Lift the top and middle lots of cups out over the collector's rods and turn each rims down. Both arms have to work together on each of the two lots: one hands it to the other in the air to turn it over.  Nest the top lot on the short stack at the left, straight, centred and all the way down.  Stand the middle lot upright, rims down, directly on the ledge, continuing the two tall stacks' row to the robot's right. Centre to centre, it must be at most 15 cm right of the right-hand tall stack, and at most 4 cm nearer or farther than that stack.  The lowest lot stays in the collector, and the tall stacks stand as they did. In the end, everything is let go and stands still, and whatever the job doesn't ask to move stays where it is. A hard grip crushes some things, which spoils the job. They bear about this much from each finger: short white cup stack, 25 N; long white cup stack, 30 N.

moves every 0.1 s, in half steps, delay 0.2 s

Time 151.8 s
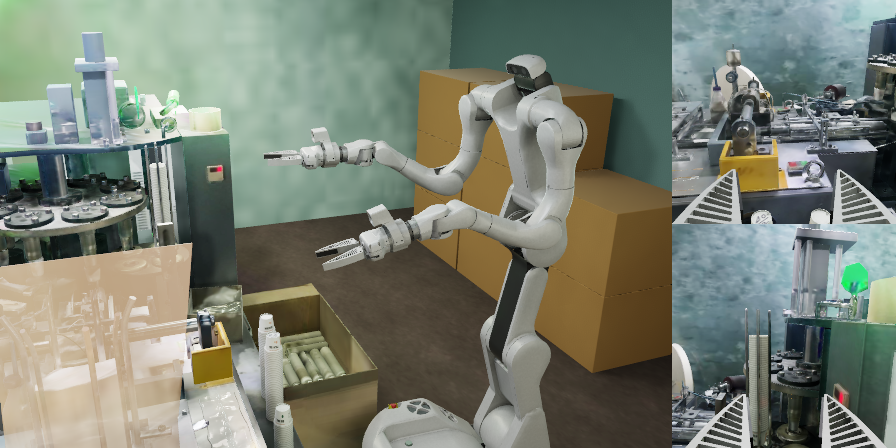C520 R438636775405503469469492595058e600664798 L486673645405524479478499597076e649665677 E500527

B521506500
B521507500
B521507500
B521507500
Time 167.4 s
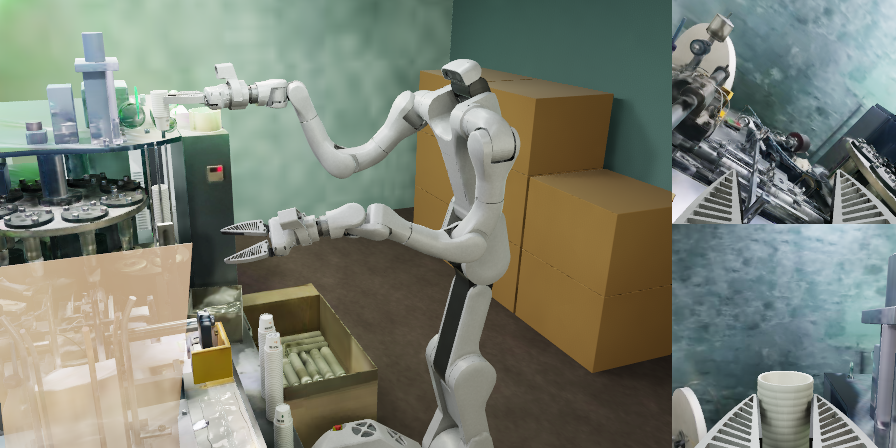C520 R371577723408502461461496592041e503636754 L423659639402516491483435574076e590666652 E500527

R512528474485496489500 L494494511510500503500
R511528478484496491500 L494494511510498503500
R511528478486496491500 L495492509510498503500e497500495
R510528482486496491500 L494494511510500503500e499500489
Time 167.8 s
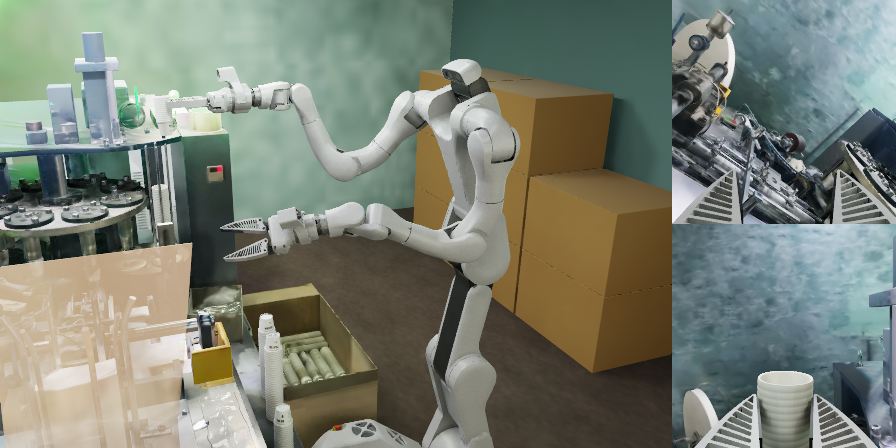C520 R373580719409504459460505591041e505637748 L423658641401515492484431571076e590666652 E500527

R510528480484496491500 L496496505510498503500
R510530480484498491500 L495494509510498503500
R511530478484496491500e514508481 L496496511510500501500
R510530480484496491500e513506485 L496500511510500501500e499500491
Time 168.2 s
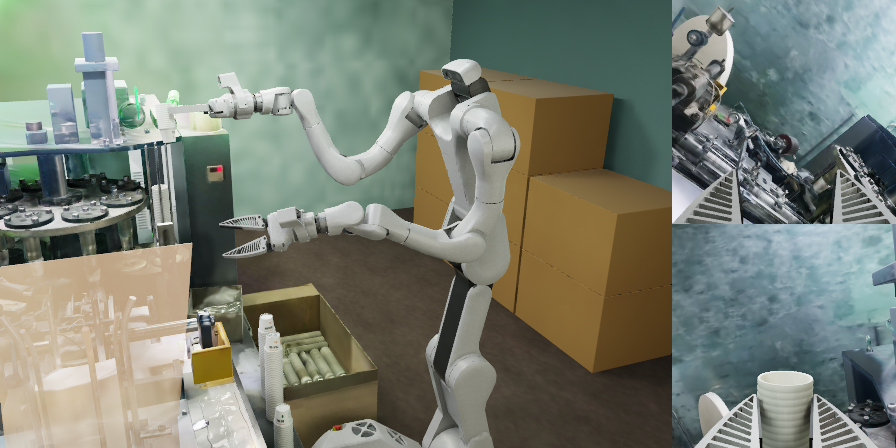C520 R375585716410505458459516590041e508638743 L422656643401513492485427566076e589666652 E500527

R506530487485498489500 L496498511510500501500e497500489
R510528482485496489500 L496496507508498502500
R511528478484496491500 L494494506510498503500
R510528480484496491500 L494494511510498503500
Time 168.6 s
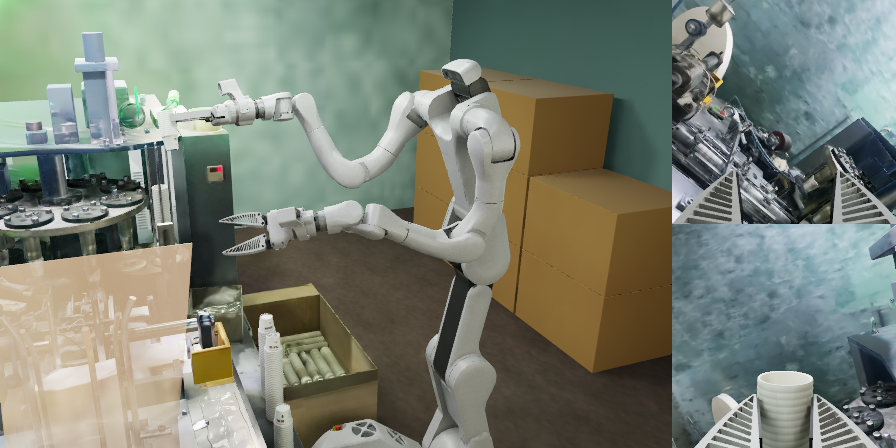C520 R377590713410506456459528587041e511639739 L421656646401512493486422562076e589666652 E500527

R510528480484496491500 L494494511510500503500e498500493
R510526482484498491500 L496496511510500503500e497500489
R510530480484496491500e514510494 L496498505510498501500
R511528478484496491500e513512500 L496496507510498501500
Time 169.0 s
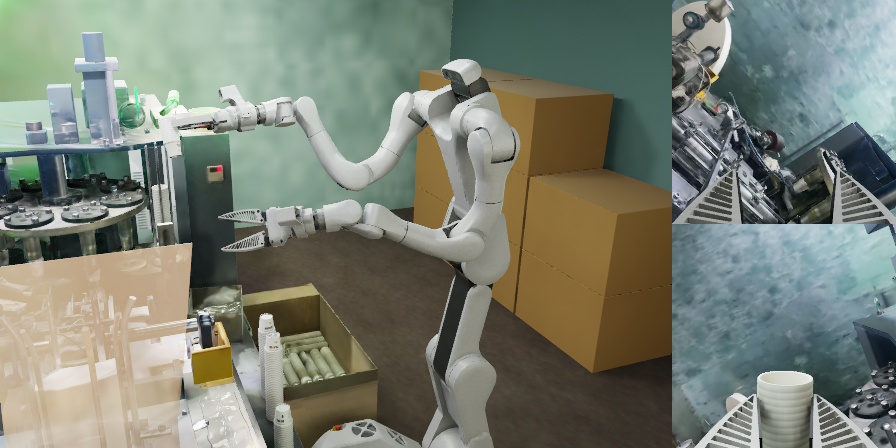C520 R379594710412506454459538583041e514639734 L420654649401511494488419557076e588666653 E500527

R506532489487498489500 L494494511510498503500
R505530485486498491500 L494494511510500503500e496500492
R508530480484496491500 L494494511510500503500e497500489
R508532480484496491500e515512498 L496496505508498500500
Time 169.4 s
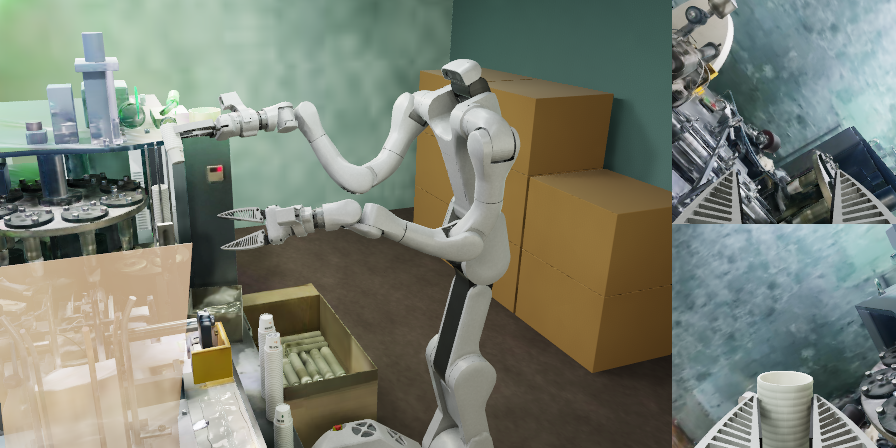C520 R381599706413506452460549578041e517641732 L420653651401510494489415552076e588666654 E500527

R508530480484496491500e513514504 L495496509510498501500
R506534487487498489500 L494492511511500504500
R507530485487498489500 L494494511511500504500e495500494
R508528482484498491500e516512501 L495494509510498503500e497500491
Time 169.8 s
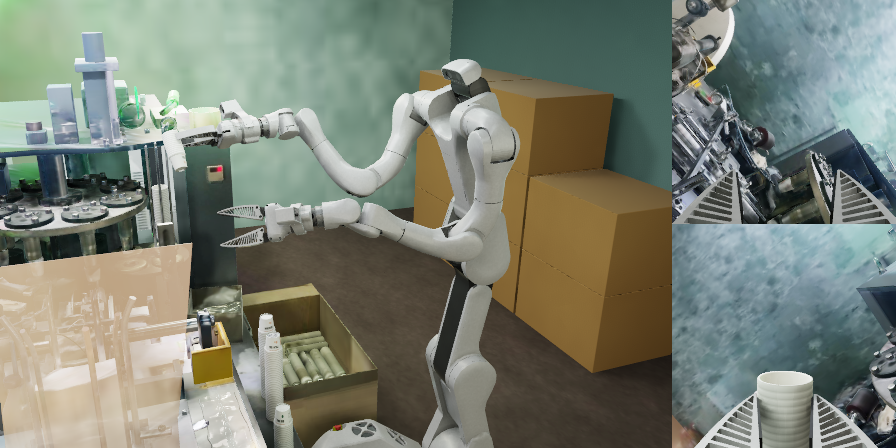C520 R382604703414506449462558572041e520642730 L419652653401509495490412547076e587666653 E500527

R511530478484496491500e517518507 L496496505508498502500
R507536483487498489500 L496496507510498503500
R507532483484498491500 L494494511510500501500
R507528483484498491500e515516507 L496494513510500501500e495500496
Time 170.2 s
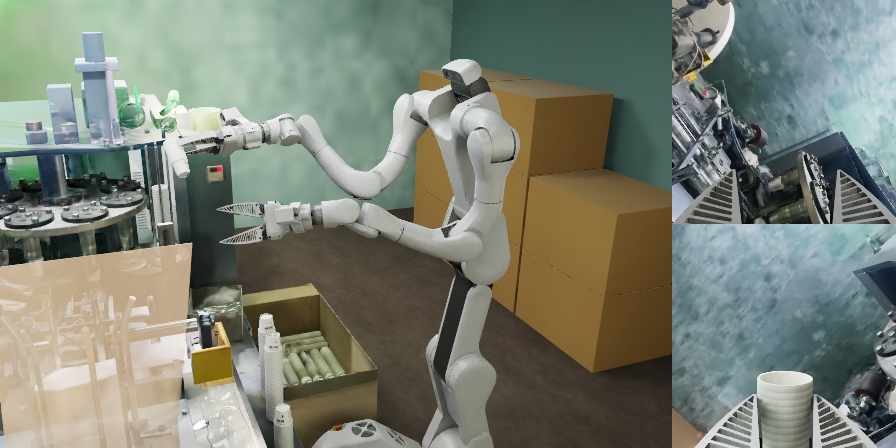C520 R384608700415506448465567565041e523644730 L418651655400507495491409541076e587665653 E500527

R510528482484496491500e514520515 L494496511510500503500e494498492
R507534485487496489500 L494496505510498503500
R507532483486498491500 L496494507510498503500
R507530483484498491500e518516508 L496492513510500503500
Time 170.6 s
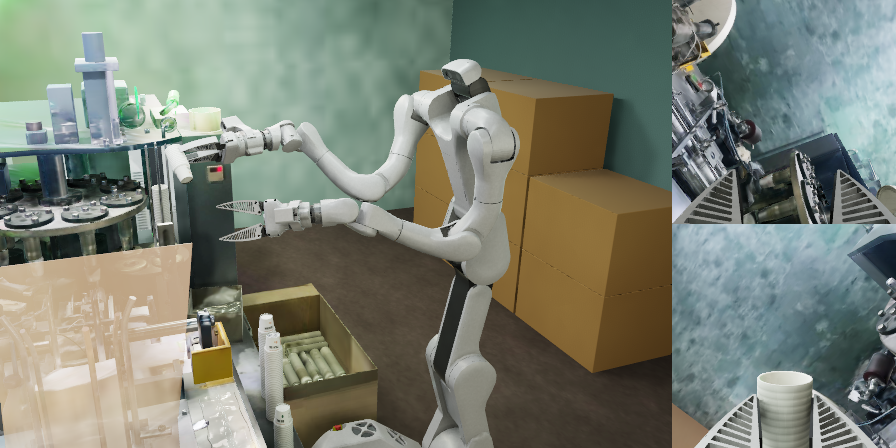C520 R386613697416506446468576557041e527646730 L418649657400506495493407536076e586665653 E500527

R510528480484496491500e516520516 L496494511510500503500e494498494
R507534485487498489500 L494496511510500501500e494498492
R507530483486498491500 L494496505510498501500
R510528480484496491500e517518512 L496496507510498503500
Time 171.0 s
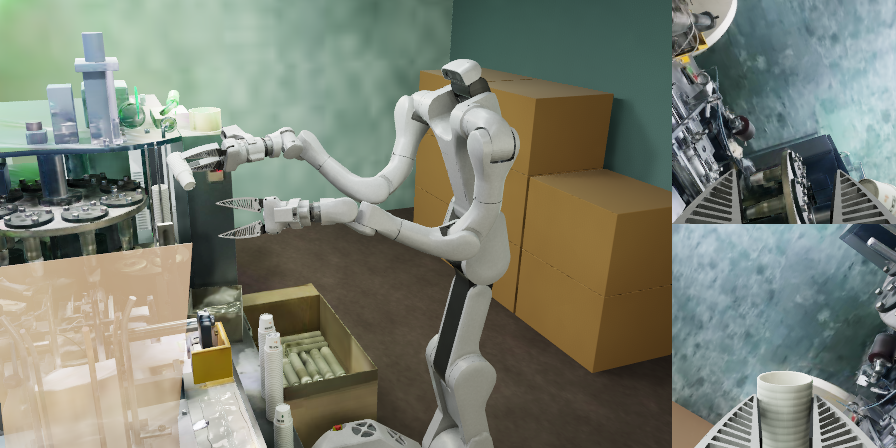C520 R387618694417505444472583549041e530649731 L417648660400504496495405530076e585665654 E500527

R510528482482496490500e517522520 L496496511510500503500
R506534487487498489500 L496498511510500501500e494498494
R507532483486498491500 L496498511512498502500e492498491
R510528480484498491500e519516514 L494498506510498501500
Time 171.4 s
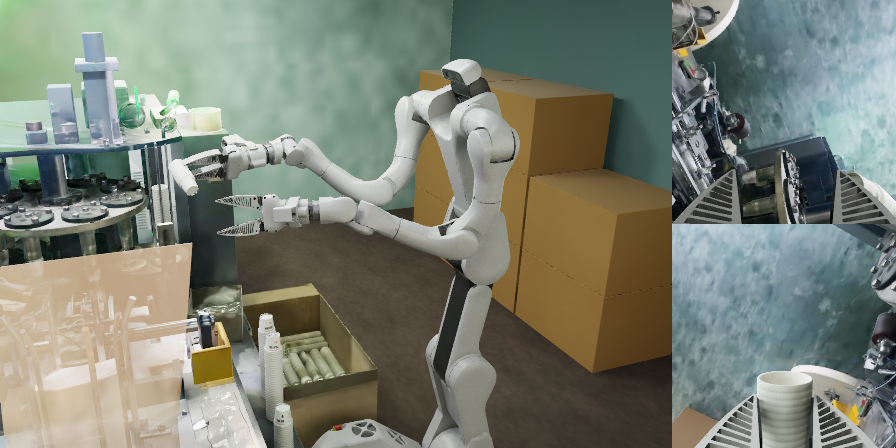C520 R389622691419504442476589539041e533651732 L416646662400503496496403524076e584665655 E500527

R510526480484496491500e518520522 L494496505510498503500
R506536487487498489500 L495494509510500503500
R507532485486498491500 L496494511510500503500
R510526480484496491500e517516518 L496496511510500501500
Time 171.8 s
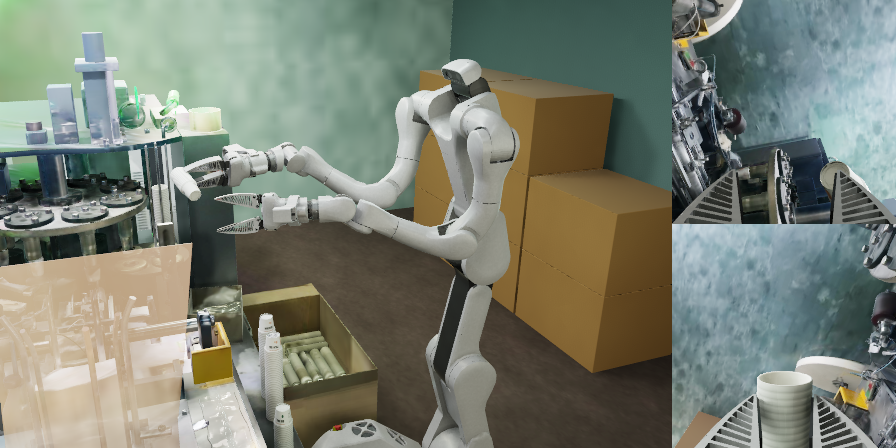C520 R390627687420503441481593530041e536653734 L415645664400502495498402518076e583665655 E500527

R510522482484496491500e515520526 L494498511510498501500e490498491
R505532491490500493500 L495498509510498501500e490498486
R506528489490500493500 L496500501506498502500
R507520485487498494500 L497500503506500502500
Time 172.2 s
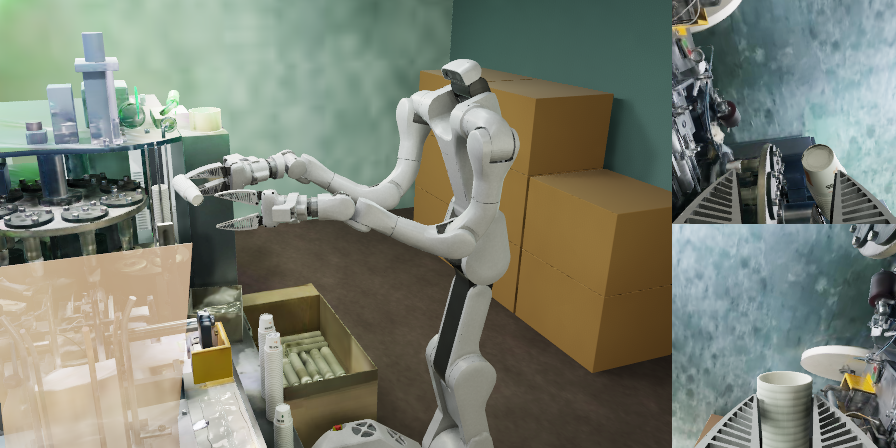C520 R392631684421501439486597520041e539656736 L415644667400500496499401512076e582665656 E500527

R507516485489498494500e507514523 L496498505506500502500
R504514493491498495500e504516533 L497498503506498500500
R502520501495500494500 L497498503506498500500
R501518496493498496500 L498498506506500502500e492498487
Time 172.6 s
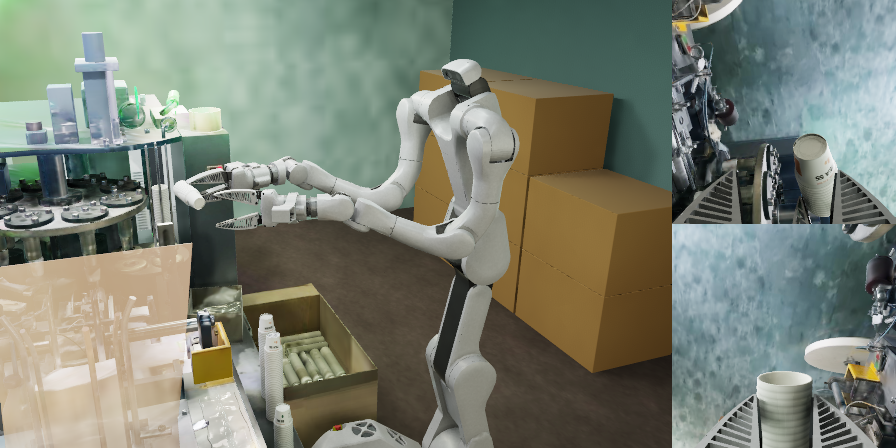C520 R394634681421500438489599513041e541657737 L414643668400499495500400509076e581664655 E500527

R506514489491498495500 L497500503e491498481
R505512491493498496500e505508516 L497500497504498501500
R504510495493500496500e504510522 L498498499
R501514498495500496500 L499498504
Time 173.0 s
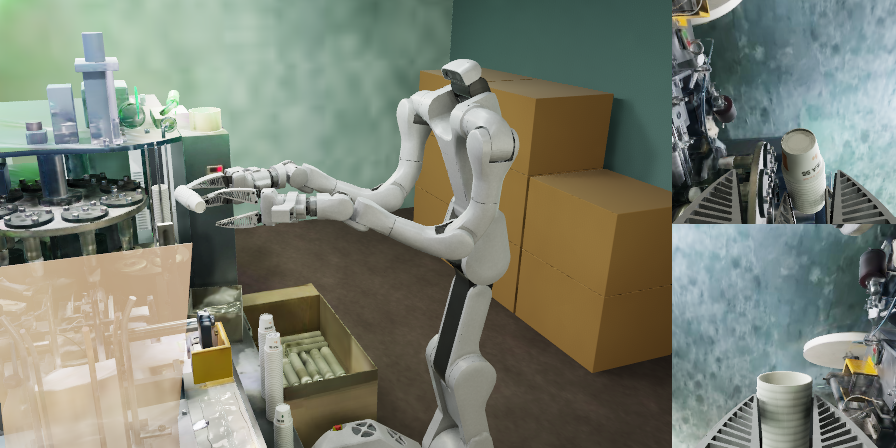C520 R394637680422500438492599510041e542658739 L414643669400499495501400506076e581664654 E500527

R501512496495498496500 L497500503504500501500
R505508491494498498500 L497500503506500502500e493498489
R504508493494498498500 L497498501e493498489
R504510493492498498500e505506512 L499498497504498501500
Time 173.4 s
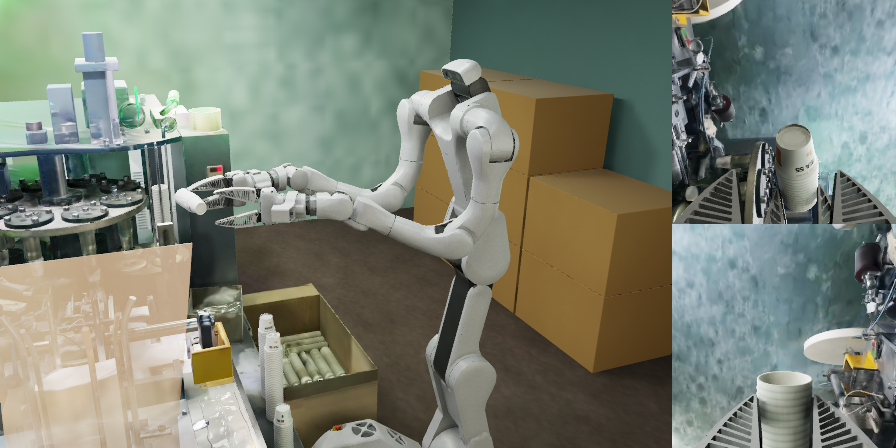C520 R394639680422500438494600507041e543659742 L414642670400498496502400504076e580664654 E500527

R502508492492498498500e504506514 L498498499
R501512496495500496500 L497500503
R502510494495500496500 L497500503504500499500
R505508491493498496500 L497498503
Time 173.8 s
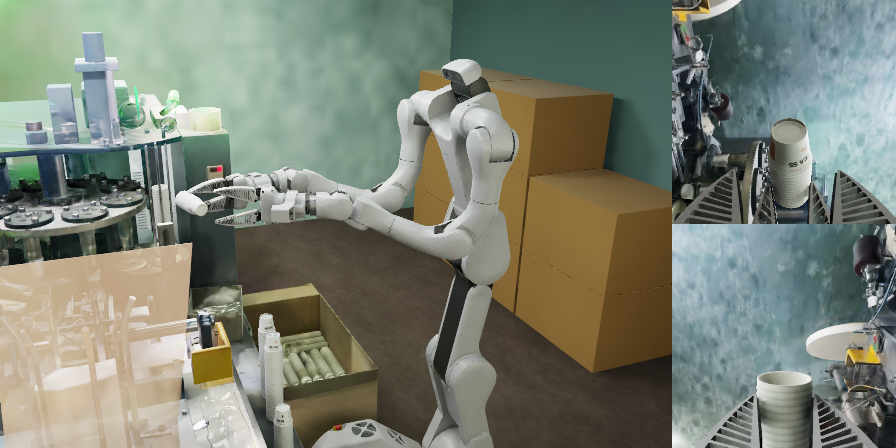C520 R395640679422498437496600503041e543660743 L413642670400497495502400502076e579664654 E500527

R504504493 Le494498492
Re501504509 Le495498490
Re501504509 L499502496
L499504496
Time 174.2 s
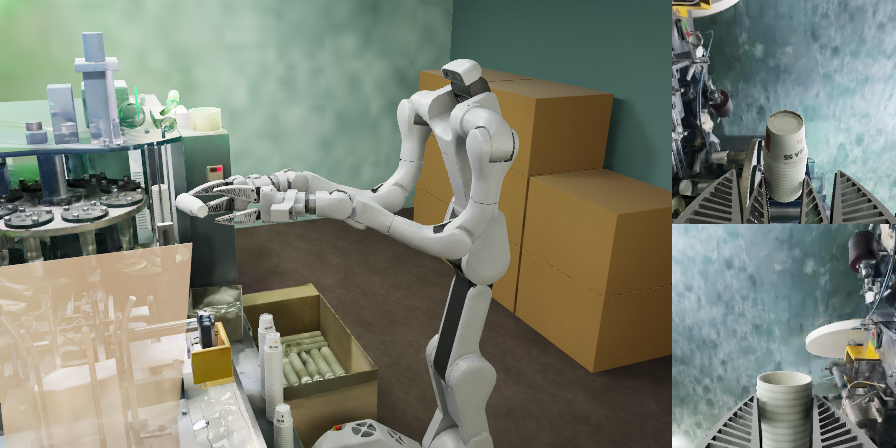C520 R395641678423498437497600501041e544660742 L413641672400497495503400500076e579664654 E500527

hold
hold
hold
hold
hold
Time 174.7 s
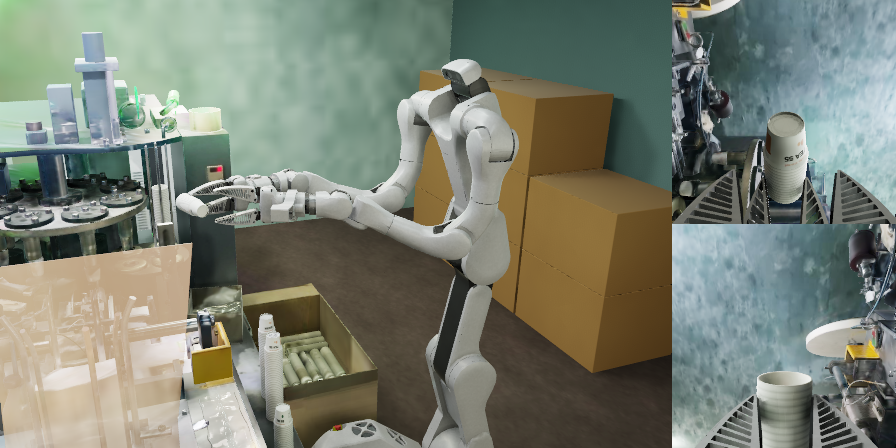C520 R396641678423498437498600500041e544660743 L413642671400497495502400500076e578664653 E500527

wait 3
L487500502500500500495
L474500504500498500495
L458494506500498500495
L453490504
L456488501
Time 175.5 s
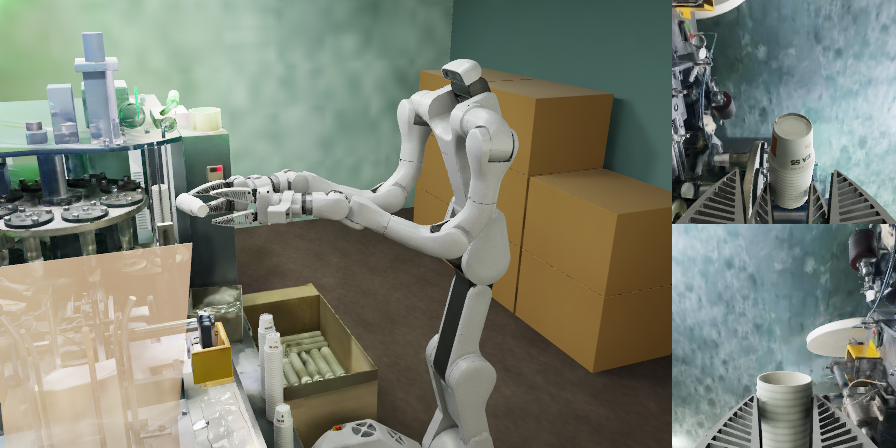C520 R396641678423498437498600500041e544660743 L410643671400499494501400500071e576663653 E500527

L469490499
L477492499500500500495e471488485
L478494497500498500495e472488481
L478496495497498501495
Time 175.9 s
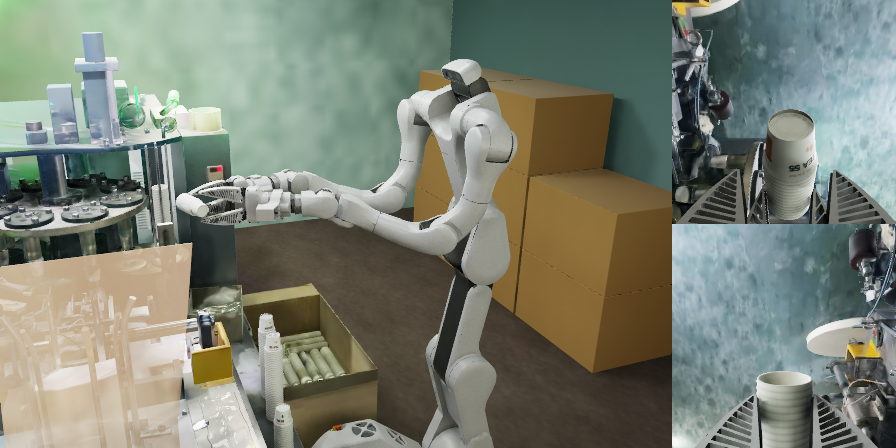C520 R396641678423498437498600500041e544660743 L403642672400499494501400500068e569660654 E500527

L482496497
L488494498
L488494498
L487494500
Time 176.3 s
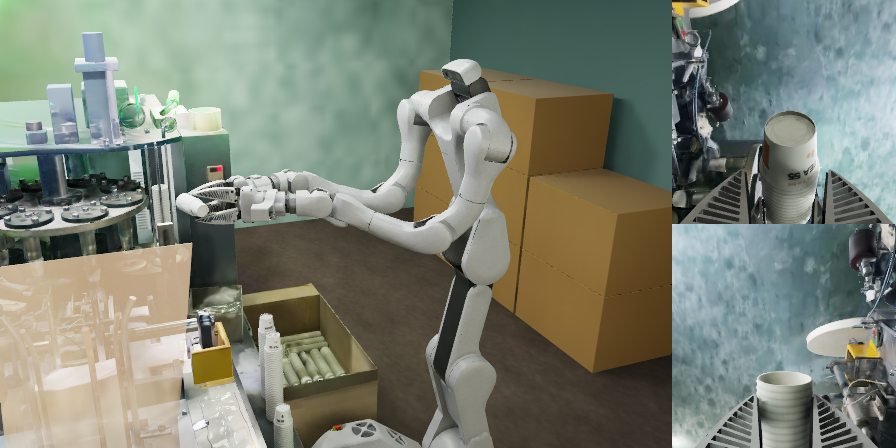C520 R396641678423498437498600500041e544660743 L399642672400499494501400501062e564658651 E500527

L487496500
L490496499e486492485
L494496500500500500495e490494486
L497494495497500501495
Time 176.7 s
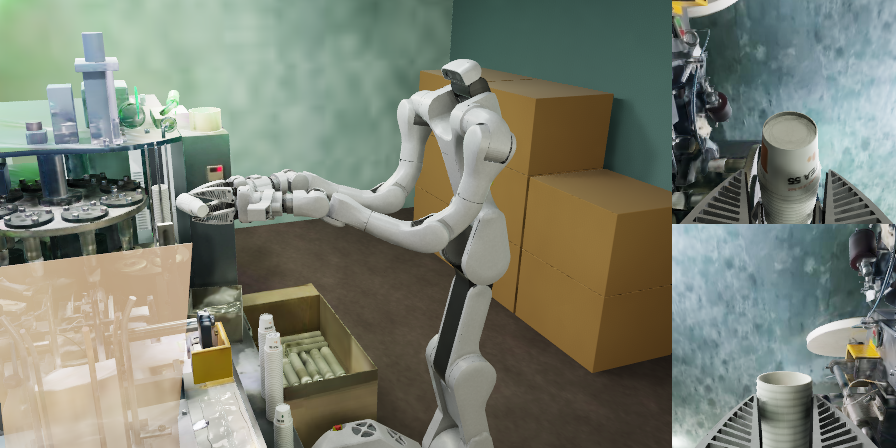C520 R396641678423498437498600500041e544660743 L397642672400499494501400501062e563657651 E500527

L499498497500500500495
L500498500500500500495
L500496500500500500495
L500496500500500500495
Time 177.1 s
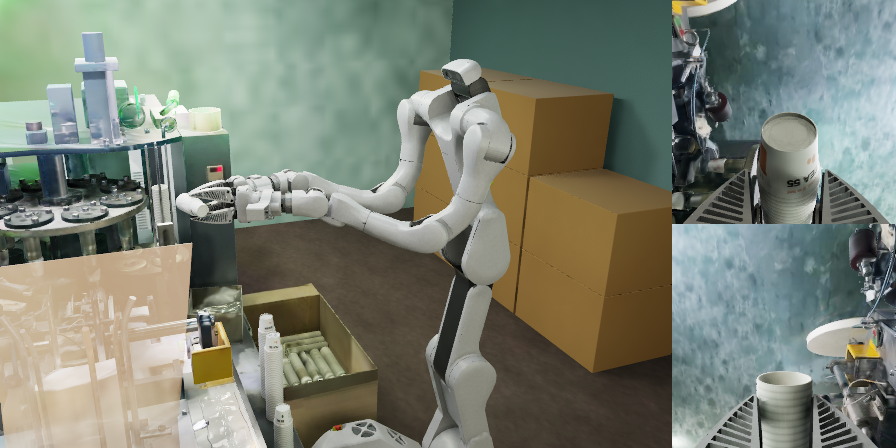C520 R396641678423498437498600500041e544660743 L397642671400499494501400501055e562657650 E500527

L500496500499500502495
L500496500499500502495
hold
hold
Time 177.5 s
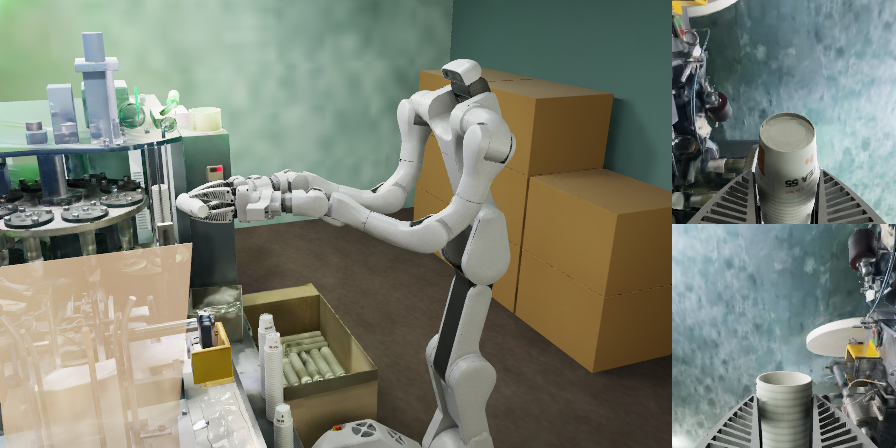C520 R396642678423498437498600500041e544660743 L397642671400499494501400501050e562657650 E500527

hold
L500498500500500500508
hold
hold
hold
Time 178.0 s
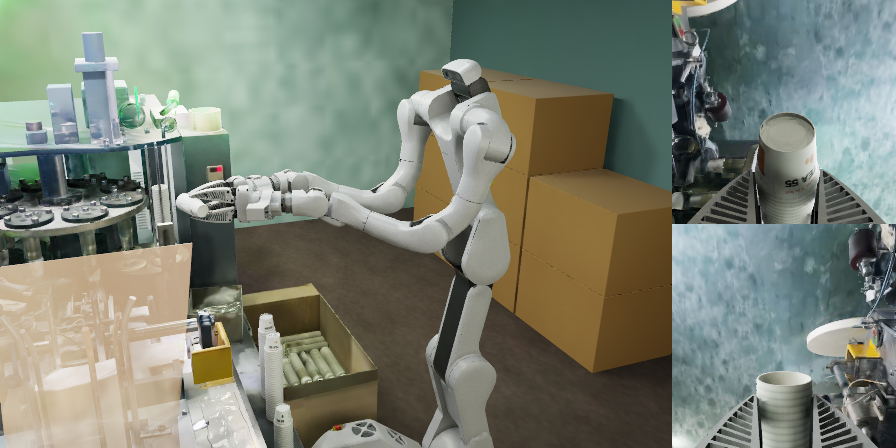C520 R396641678423498437498600500041e544660743 L397642671400499494501400501049e562657650 E500527

R498500499500500500523
R498500499500500500523
R498500499500500500515
hold
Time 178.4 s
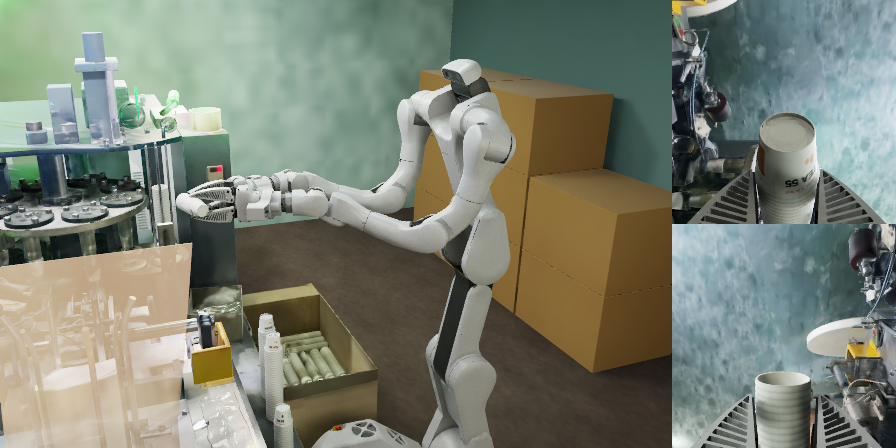C520 R396641678423498437498600500054e544660743 L397641671400499494501400501049e562657650 E500527

hold
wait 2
R501500509 L507502492
R503500516 L514502483
R505500523 L518506476498500499500
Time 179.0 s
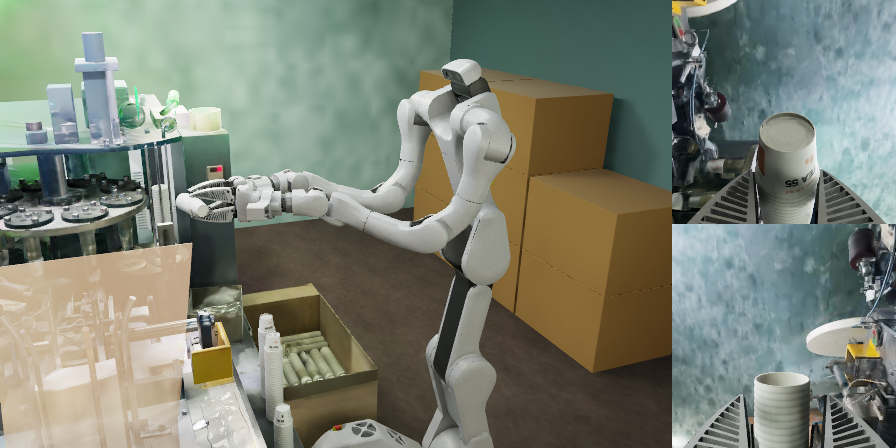C520 R396641678423498436498600500062e544660744 L397641671400499494501400501049e562657649 E500527

R505506523 L517508480
R505506523502502501500 L518512483497502497500
R505508523 L518514483497502497500
R504508526504500501500 L519514479495502496500
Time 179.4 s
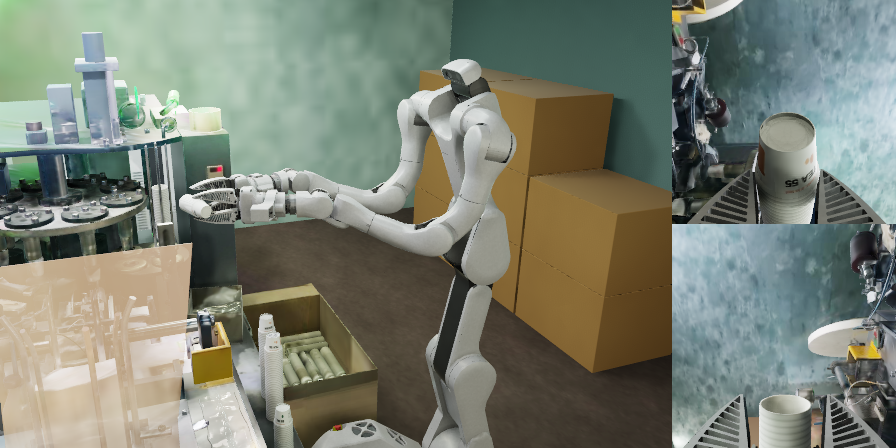C520 R396641681423497437497600499062e544661745 L400641667400499493501400502049e565658647 E500527

R504506526 L519514479495502496500
R505504525 L521512479
R505506523504502501500 L521514481497502497500
R505508525 L521514481495502496500
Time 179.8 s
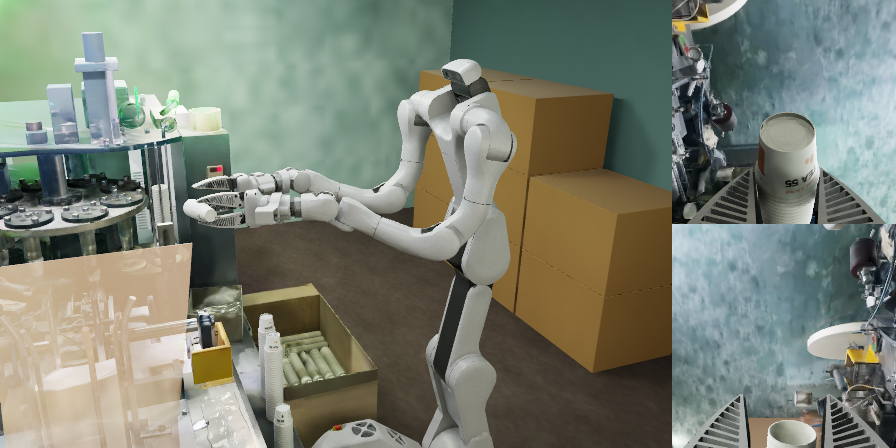C520 R397641685423497437496600501062e545662747 L404643663400500494500400506049e569659643 E500527

R503508524 L516512484495502496500
R500508519504500501500 L516514484495502496500
R501506517506500502500 L518516483495502496500
R498506518508502502500 L521516481495502496500
